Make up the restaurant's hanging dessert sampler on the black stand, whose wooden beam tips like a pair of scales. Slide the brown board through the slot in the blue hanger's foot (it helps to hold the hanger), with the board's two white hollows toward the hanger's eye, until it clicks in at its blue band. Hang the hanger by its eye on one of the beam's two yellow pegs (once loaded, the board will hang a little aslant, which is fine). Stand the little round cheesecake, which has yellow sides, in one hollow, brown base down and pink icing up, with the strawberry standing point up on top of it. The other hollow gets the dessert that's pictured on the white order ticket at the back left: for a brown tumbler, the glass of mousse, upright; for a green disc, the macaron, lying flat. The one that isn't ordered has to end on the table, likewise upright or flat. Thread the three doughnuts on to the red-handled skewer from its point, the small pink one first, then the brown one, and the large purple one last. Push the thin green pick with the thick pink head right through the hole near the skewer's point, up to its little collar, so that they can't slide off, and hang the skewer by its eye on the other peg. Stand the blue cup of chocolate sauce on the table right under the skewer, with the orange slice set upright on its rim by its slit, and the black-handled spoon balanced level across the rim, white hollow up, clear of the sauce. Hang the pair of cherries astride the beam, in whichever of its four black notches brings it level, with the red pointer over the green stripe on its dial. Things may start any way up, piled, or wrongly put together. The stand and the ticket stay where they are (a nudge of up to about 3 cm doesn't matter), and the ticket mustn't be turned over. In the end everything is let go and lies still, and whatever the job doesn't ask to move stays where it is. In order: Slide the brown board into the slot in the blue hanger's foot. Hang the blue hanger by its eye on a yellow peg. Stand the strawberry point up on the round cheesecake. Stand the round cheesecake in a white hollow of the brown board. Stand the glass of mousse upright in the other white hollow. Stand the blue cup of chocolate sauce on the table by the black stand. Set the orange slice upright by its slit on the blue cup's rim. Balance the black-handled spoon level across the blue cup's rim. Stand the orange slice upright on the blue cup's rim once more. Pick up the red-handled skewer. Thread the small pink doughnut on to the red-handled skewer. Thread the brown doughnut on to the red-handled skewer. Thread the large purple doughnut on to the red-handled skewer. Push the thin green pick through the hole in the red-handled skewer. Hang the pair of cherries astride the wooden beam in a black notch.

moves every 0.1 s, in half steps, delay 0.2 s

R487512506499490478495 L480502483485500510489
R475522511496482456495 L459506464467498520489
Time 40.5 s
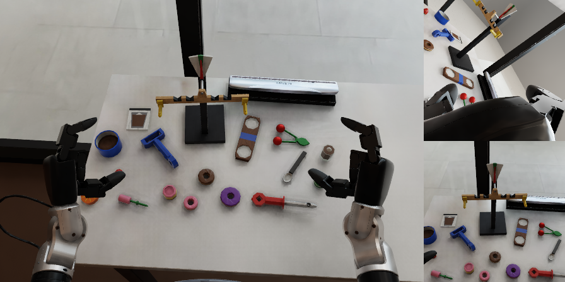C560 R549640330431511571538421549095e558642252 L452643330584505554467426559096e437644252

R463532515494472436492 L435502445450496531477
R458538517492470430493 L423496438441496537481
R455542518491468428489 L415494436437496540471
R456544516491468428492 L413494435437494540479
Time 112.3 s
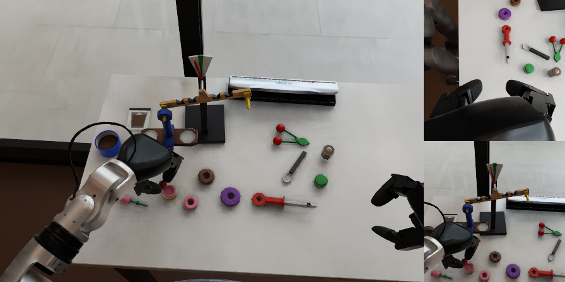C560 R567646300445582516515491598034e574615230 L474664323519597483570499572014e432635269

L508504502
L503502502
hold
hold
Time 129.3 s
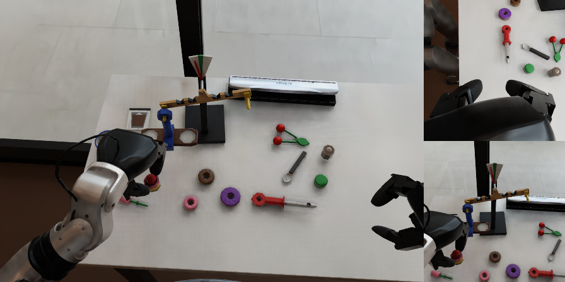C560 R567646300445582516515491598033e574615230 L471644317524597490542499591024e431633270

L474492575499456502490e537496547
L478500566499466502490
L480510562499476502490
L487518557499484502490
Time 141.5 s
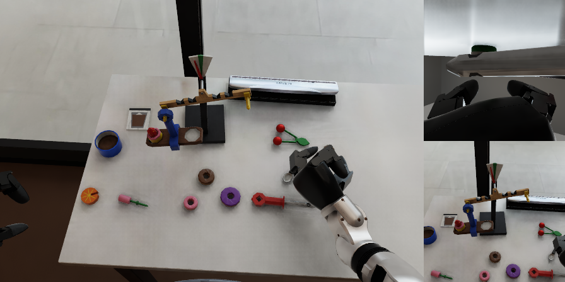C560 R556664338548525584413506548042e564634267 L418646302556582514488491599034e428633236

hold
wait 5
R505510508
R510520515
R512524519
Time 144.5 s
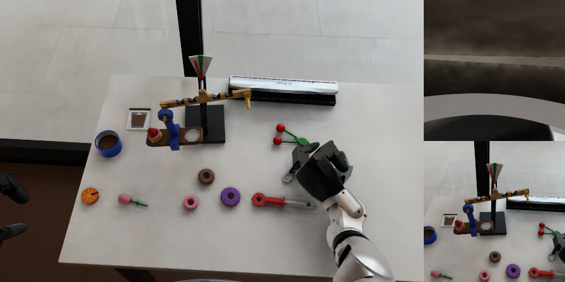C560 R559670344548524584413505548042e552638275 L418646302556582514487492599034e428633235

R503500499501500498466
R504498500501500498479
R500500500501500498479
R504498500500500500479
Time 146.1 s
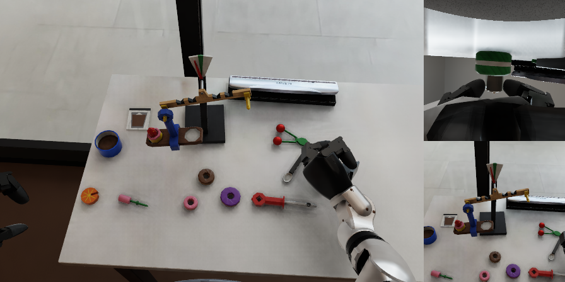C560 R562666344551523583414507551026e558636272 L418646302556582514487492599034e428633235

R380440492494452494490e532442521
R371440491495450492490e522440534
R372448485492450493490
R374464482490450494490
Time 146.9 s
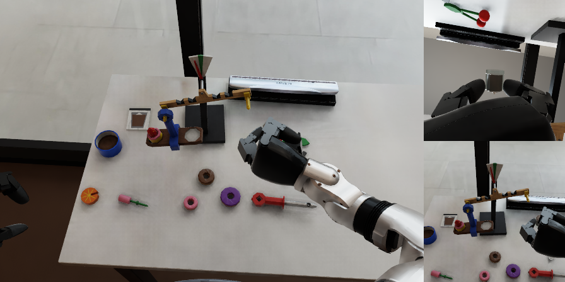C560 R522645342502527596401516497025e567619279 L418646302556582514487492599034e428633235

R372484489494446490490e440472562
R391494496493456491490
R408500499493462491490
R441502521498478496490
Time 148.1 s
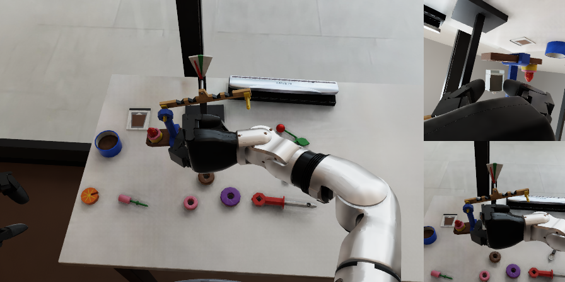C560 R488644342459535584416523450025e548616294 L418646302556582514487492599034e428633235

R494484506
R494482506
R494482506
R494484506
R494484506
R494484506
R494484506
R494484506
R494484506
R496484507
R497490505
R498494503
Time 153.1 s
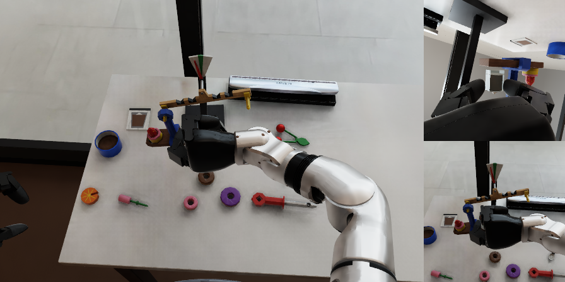C560 R487646344459533585416522451025e545617295 L418646302556582514487492599034e428633235

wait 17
R500500500501500498520
R500500500501500498520
R500500500500500500516
R500500500500500500511
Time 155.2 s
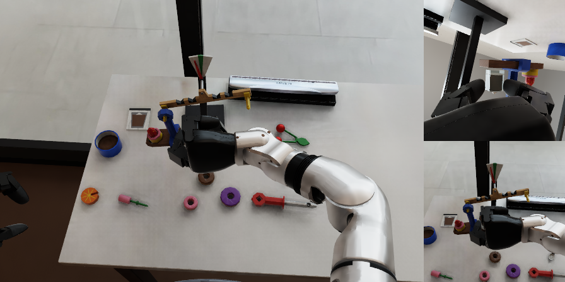C560 R487646344459533585416522451027e545617295 L418646302556582514487492599034e428633235

R500500500500500500508
R498500499500500500507
R500500500500500500506
R500500500500500500506
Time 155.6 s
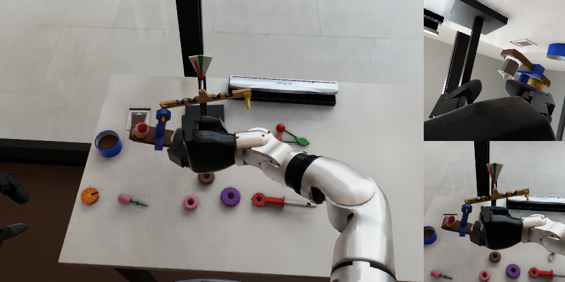C560 R487647343459533585416523451033e545617295 L418646302556582514487492599034e428633235

R500500500500500500505
R500500500500500500505
R500500500500500500505
R500500500500500500505
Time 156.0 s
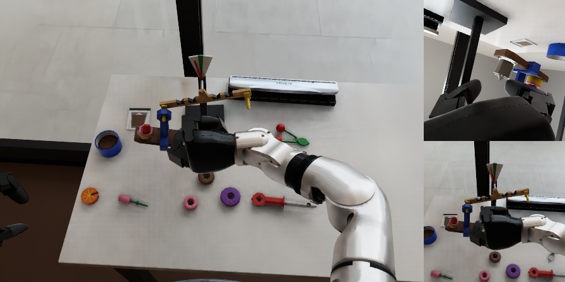C560 R487647343459533585416523451034e545617295 L418646302556582514487492599034e428633235

R500500500500500500505
R500500500500500500505
R500500500500500500505
R500500500500500500505
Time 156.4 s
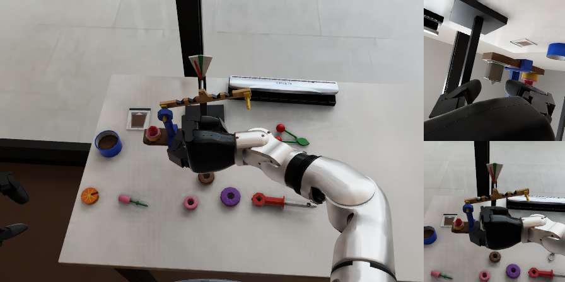C560 R487646343459533585416523451035e545617295 L418646302556582514487492599034e428633235

R500500500500500500505
R500500500500500500505
R500500500500500500505
hold
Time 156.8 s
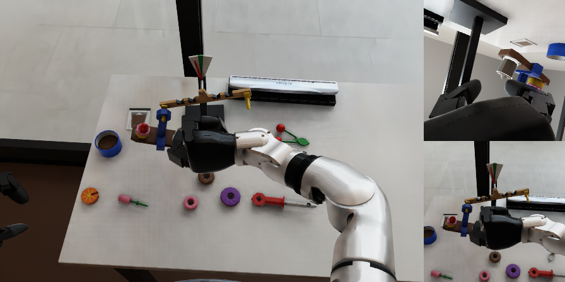C560 R487647343459533585416523451035e545617295 L418646302556582514487492599034e428633235

hold
hold
hold
hold
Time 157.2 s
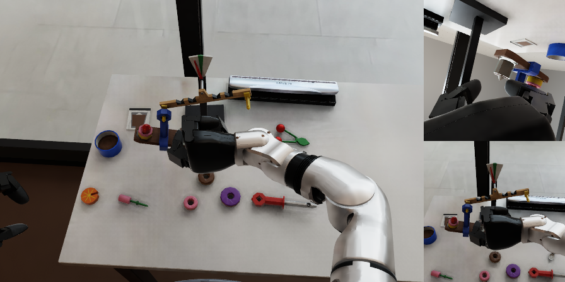C560 R487647343459533585416523451035e545617295 L418646302556582514487492599034e428633235

hold
hold
hold
hold
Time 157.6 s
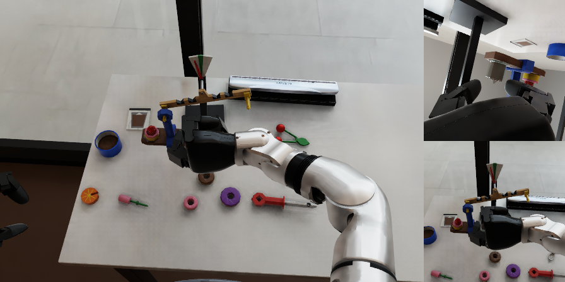C560 R487647343459533585416523451035e545617295 L418646302556582514487492599034e428633235

hold
hold
hold
hold
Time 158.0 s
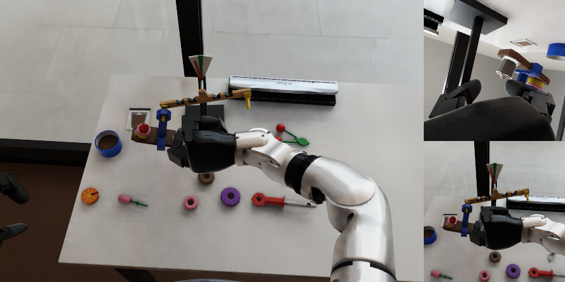C560 R487647343459533585416523451035e545617295 L418646302556582514487492599034e428633235

hold
hold
hold
hold
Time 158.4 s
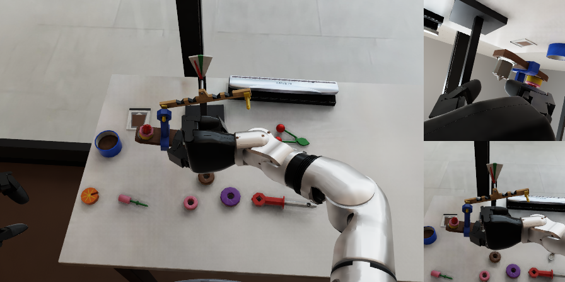C560 R487647343459533585416523451035e545617295 L418646302556582514487492599034e428633235

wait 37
R506482485 L506504522503512518505
R512464472 L510508546505524538505
R525458454492508509500 L515516565505536554513
R527464442482516519500 L515522569504540560512
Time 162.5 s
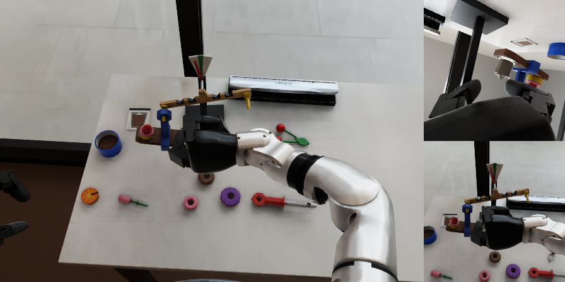C560 R489645343460533586415523452035e548616294 L419646304552584514491489599034e428632237

R539478437470530536500 L517524570505540563520
R543482439463540548500 L517526570505540563517
R547484440461544554500 L518526571505540563524
R550480443461546554500 L517524570504540565520
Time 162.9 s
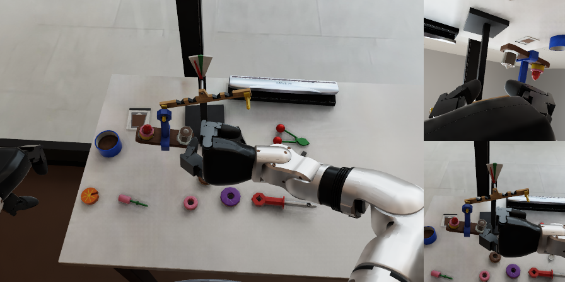C560 R495641335467537587409512460035e558613290 L421648315527596510515486598040e424631245

R551482444462546552500 L515524565504538560523
R553482445462546552500 L512524558503534558518
R556486447460546553500 L506518534500522535514
R558486448458546552500 L501510514499510518510
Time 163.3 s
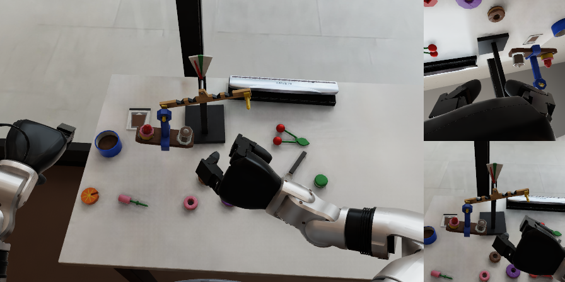C560 R506640324480552583404473493035e568617279 L425651329489599513545494589059e423628257

R562490450456546551500 L498502503500502504508
R563492451454544550500 L499496506501502503507
R564496454452542551500 L500494507502500501506
R565496457452540551500 L501492505502500501506
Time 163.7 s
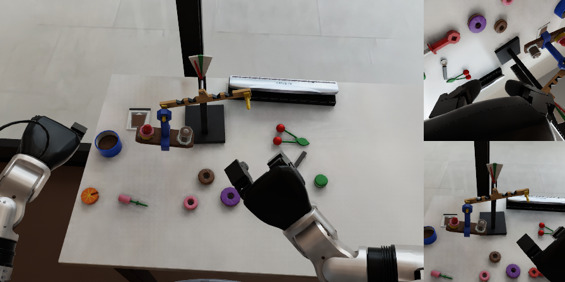C560 R518639316485568572419450530035e573618268 L426653332479597513552500586065e424628260

R567500458450540549500 L501492505504500500506
R568504459447538550500 L501492505504500500505
R569484473459536550500 L500492507504500500505
R572464491471534546500e491480402 L501492505503500499505
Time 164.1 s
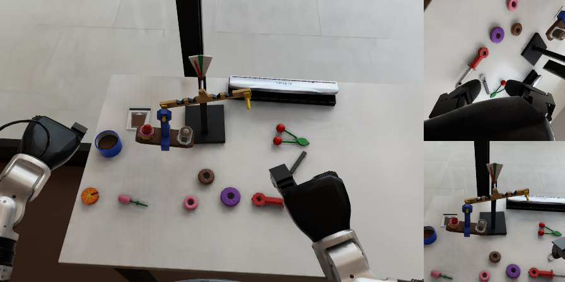C560 R530642308483583554444447564035e578615257 L426654332479597512552501585066e424628260

R577478487465534544500 L501492505503500499505
R586494483459536546500 L501492505503500499505
R599506486457538546496 L501492505503500499505
R606512486455538545500 L501492505502500501505
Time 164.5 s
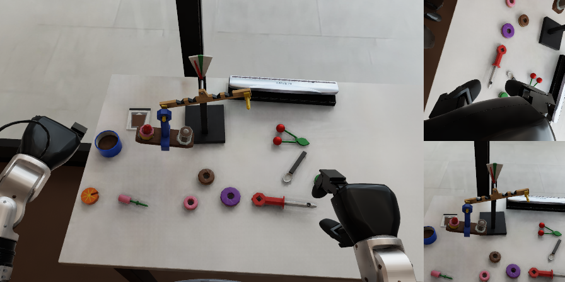C560 R543643302468588534478458588035e576615235 L426654332478597513552501585066e424628260

R595514489459532538495 L501492505502500501505
R582514488465528533500 L501492505503500499505
R547510491479516520500 L501494505503500499505
R521506492490508508500 L500494504503500499505
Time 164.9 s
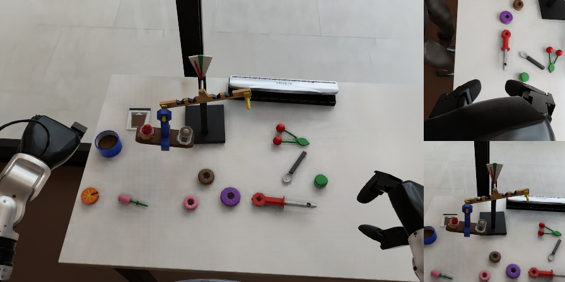C560 R562645300450584519510484598034e574614230 L426653332478597512552501586066e424628260

R503504495 L500494504503500499505
R500504496 L500494504503500499505
R501504494 L500494504502500501505
R501504494 L500494504502500501505
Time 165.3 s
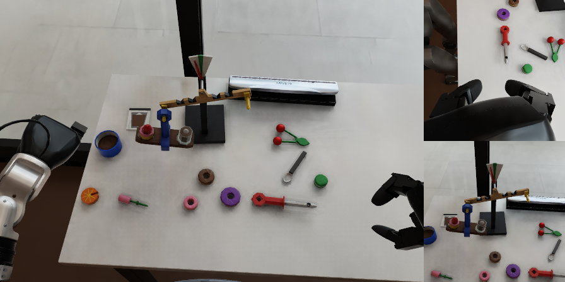C560 R567646300446582517516490598033e575614230 L426653332478597513552500586066e424628260

R500504496 L501496503502500501505
R500504496 L501496503502500501505
R501504494 L501496503502500501505
R501504494 L501496503502500501505
R501504494 L501496503503500499505
R501504494 L501496503501500498505
R500504496 L502496501501500498505
R500502496 L502498501500500500505
L499498502502500501505
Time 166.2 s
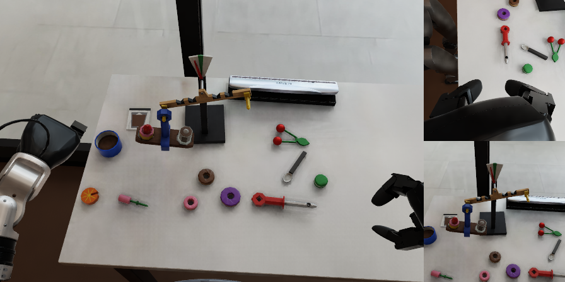C560 R567646300446582517516490598033e575614230 L426653332478597513552500586066e424628260

L501498503502500501505
L502498501500500500505
L502498501500500500505
L502498501500502500505
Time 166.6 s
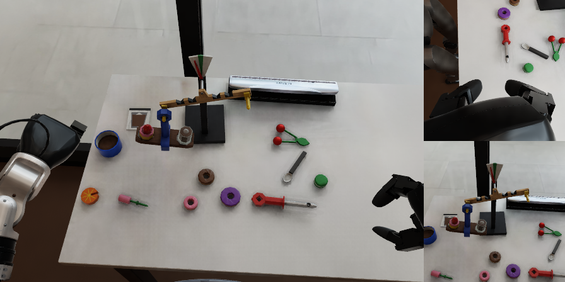C560 R567646299446582517516490598033e575613230 L426653332478597513552500586066e424628260

L502498501501502498505
L502498501501502498505
L501498503500500500505
L500498500500500500505
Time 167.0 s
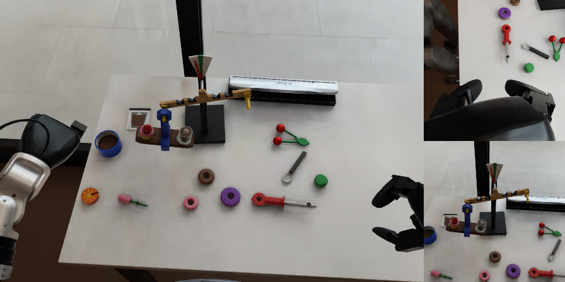C560 R567646299446582517516491598033e574613230 L426653332478597514552500585066e424628260

L499498502500500500505
L500500500500500500505
L500500500500500500505
L518510517500500500505
L534520534500500500505
L546530548500500500505
L548538549496498502505
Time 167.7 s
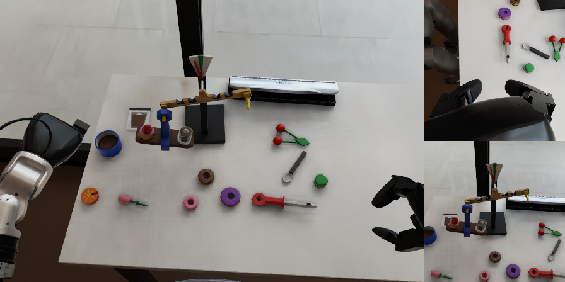C560 R567646299446582517516491598033e574613230 L428653334479597515553498585066e425629262

L541534540496498502505
L539534539498498503505
L538532538498500503505
L539528539499500502505
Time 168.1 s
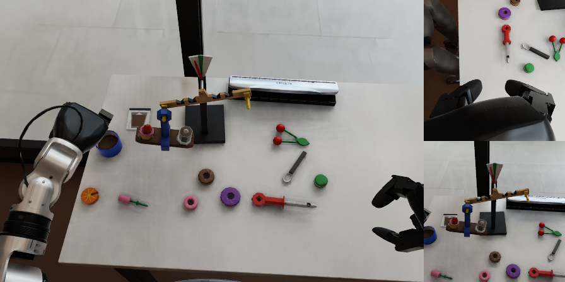C560 R567646299446582517516491598033e574613230 L436658342480597514552498585066e431632270

L524518523498500503505
L516522516499500502505
L512522514501502503505
L514524515502502501505
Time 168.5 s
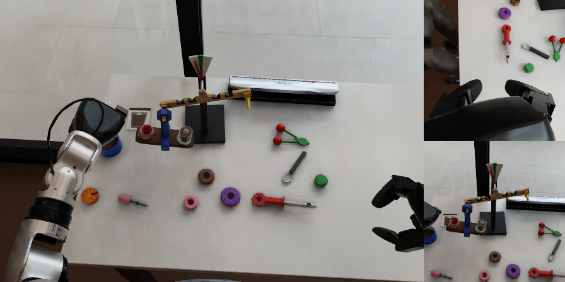C560 R567646299446582517516491598033e574613230 L442663348479597513552500586066e436634276

L509516512501502503505
L508514510502502501505
L507512509502502501505
L506514506502502501505
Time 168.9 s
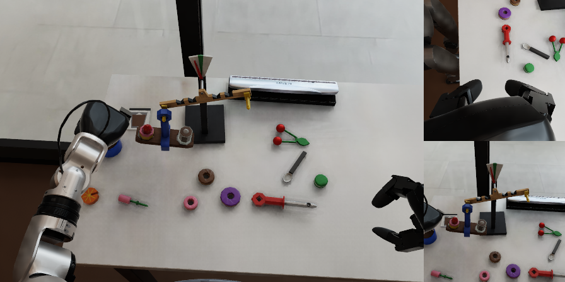C560 R567646299446582517516491598033e574613230 L443667349478597513551500586066e438634278

L506512506502502501505
L506512506502504501505
L508510507500504500505
L508504507500504500505
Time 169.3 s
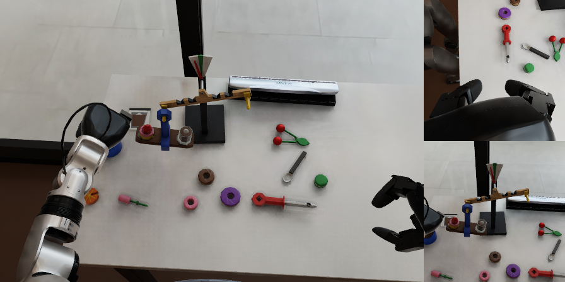C560 R567646299446582517516491598033e574613230 L442669349478597513551500586066e439635278

L509500505502504501505
L510498503502504501505
L511496504502504501505
L510496503500502500505
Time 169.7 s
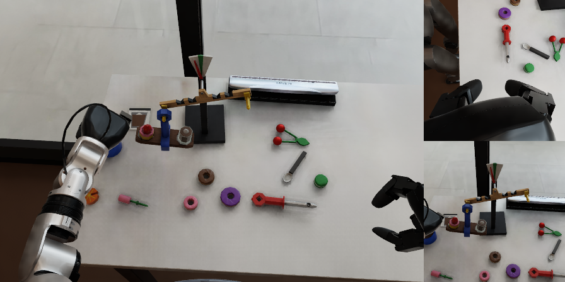C560 R567646299446582517516491598033e574613230 L442671350479597513551499586066e439635279

L510496503499502502505
L510496503502504501505
L511496504502504501505
L513496505502504501505
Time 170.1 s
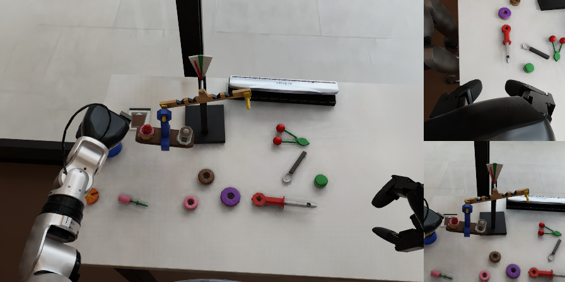C560 R567646299446582517516491598033e574613230 L442671350478597513551500586067e439635279

L510496503502504501505
L510496503502504501505
L509496505502504501505
L509496505502502501505
L510496503500502500505
L510496503500502500505
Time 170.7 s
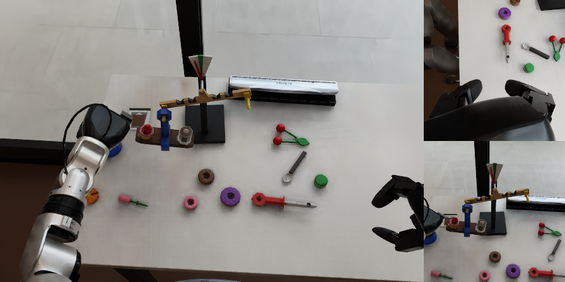C560 R567646299446582517516491598033e574613230 L442671350478597513551500586067e439635279

L510496503502504501505
L509496505502504501505
L509496505502504501505
L510496503502504501505
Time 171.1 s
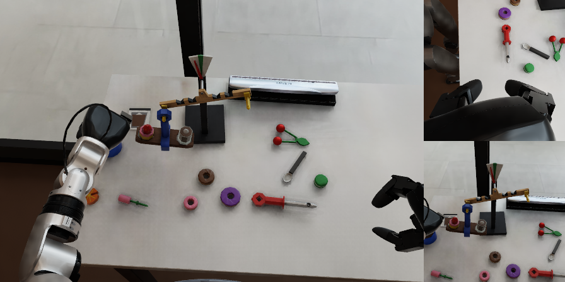C560 R567646299446582517516491598033e574613230 L442671350478597513551500586067e439635279

L510496503502504501505
L510496503502504501505
L510496503500502500505
L510496503500502500505
L508496502500504500505
L509496505502504501505
L509496505502504501505
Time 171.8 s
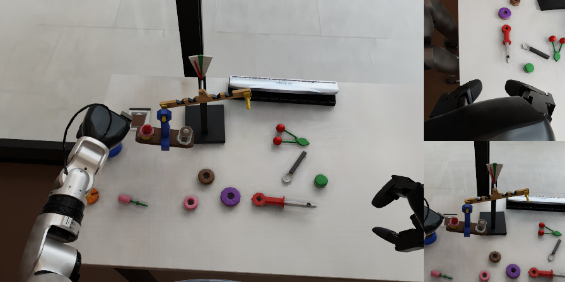C560 R567646299446582517516491598033e574613230 L442671350478597513551500586067e439635279

L509496505502502501505
L510496503502502501505
L510496503502504501505
L510496503502504501505
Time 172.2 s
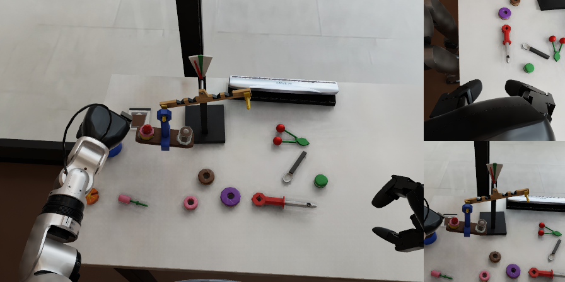C560 R567646299446582517516491598033e574613230 L442671350478597513551500586067e439635279

L510496503500504500505
L510496503500504500505
L510496503500504500505
L507496504502502501505
L507496504502502501505
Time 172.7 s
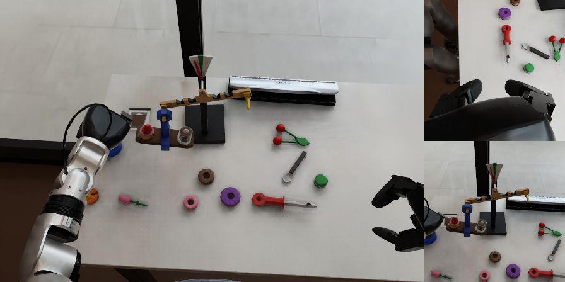C560 R567646299446582517516491598033e574613230 L442671350478597513551500586067e439635279

L507496504502502501505
L508496502500502500505
L508496502500502500505
L507496504502502501505
L507496504502502501505
L507496504502502501505
L507496504502502501505
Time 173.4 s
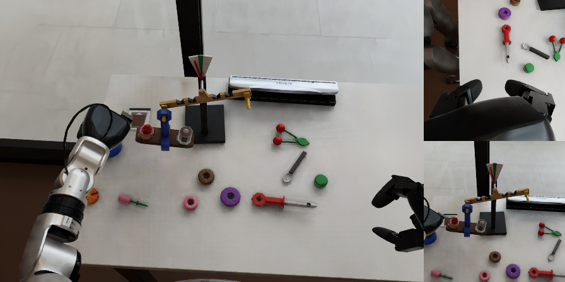C560 R567646299446582517516491598033e574613230 L442671350478597513551500586067e439635279

L507496504502502501505
L507496504502502501505
L507496504502502501505
L507496504502502501505
L505496503501502498505
L505498503501502498505
L503498502501502498505
L502498501500502500505
L501500498500500500505
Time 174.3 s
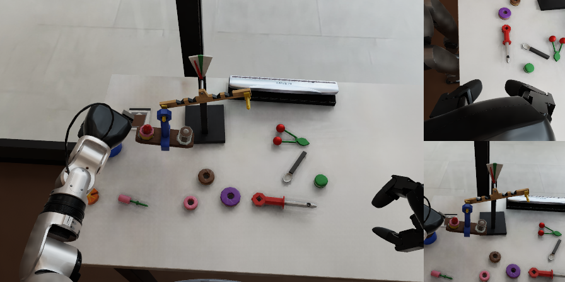C560 R567646299446582517516491598033e574613230 L443670350478597514552500586067e440635279

L501500498500500500460
L501500498500500500460
L498502499498500499460
L499504497498500499460
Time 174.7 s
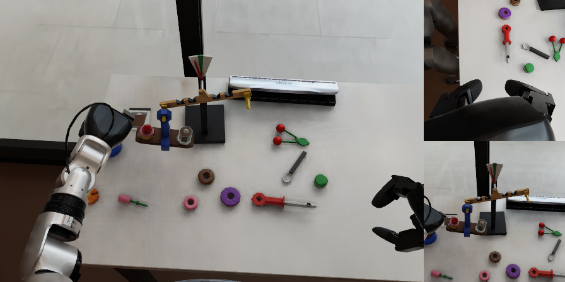C560 R567646299446582517516491598033e574613230 L443670351478596515552499585056e440635279

L499504497498500499460
L498504499497500501460
L498504499
L499504497
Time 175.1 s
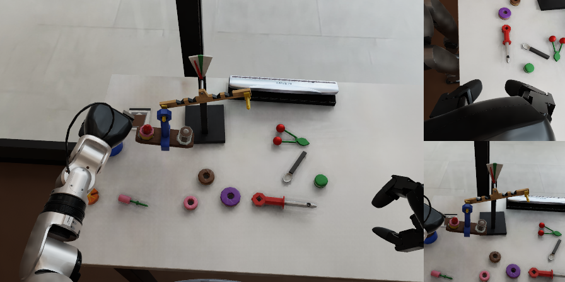C560 R567646299446582517516491598033e574613230 L443670351478596515552499585051e440635279

L499504497
hold
L499504497
hold
L499504497
L499504497
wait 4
L499478497
L500454496
L513432478503508495490
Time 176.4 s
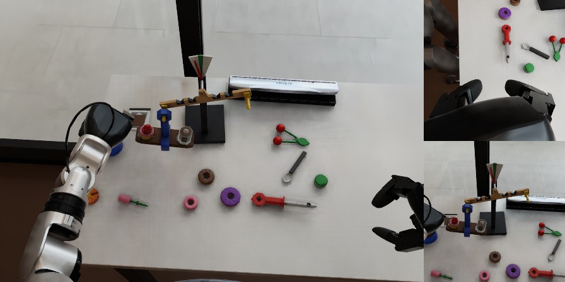C560 R567646299446582517516491598033e574613230 L443670350477596513552500585051e439634279

L526418464508516491490
L541412438509524489490
L552408424508530486490
L554414427510530487490
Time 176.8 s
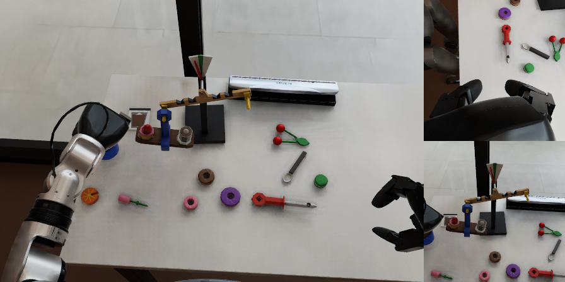C560 R567646299446582517516491598033e574613230 L444662344478597511556503583051e434634274

L551422437510528487490
L547432444510526487490
L529452466508516491490
L541460473507518492490
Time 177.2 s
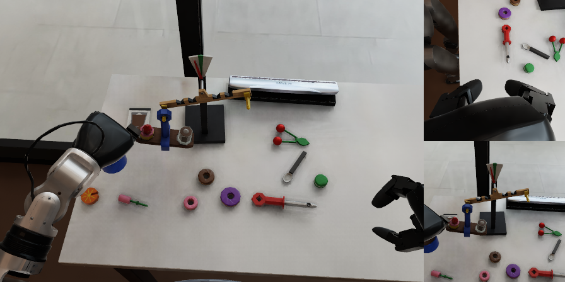C560 R567646299446582517516491598033e574613230 L452651331486598514569499573051e428632265

L554466471504520493490
L561468467504524493490
L564476475504524493490
L567484484503524495490
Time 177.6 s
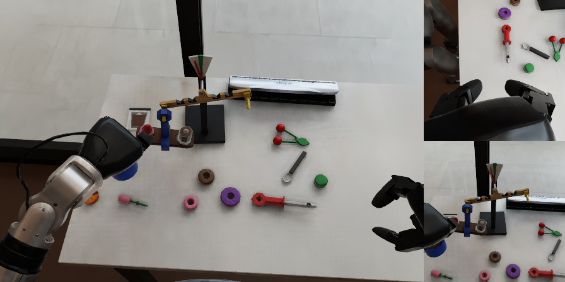C560 R567646299446582517516491598033e574613230 L459646325491598517577496564051e427632263

L578494493505524496490
L583502498504526498490
L556504500503516499490
L551510512502514501490
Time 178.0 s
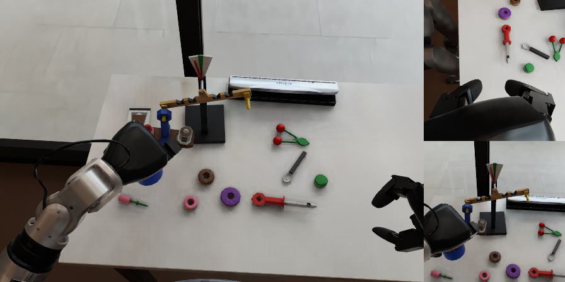C560 R567646299446582517516491598033e574613230 L472644322496598519586494551051e429633267

L557518522502512501490
L574522527504516500490
L569532533503514502490
L566536539504512505490
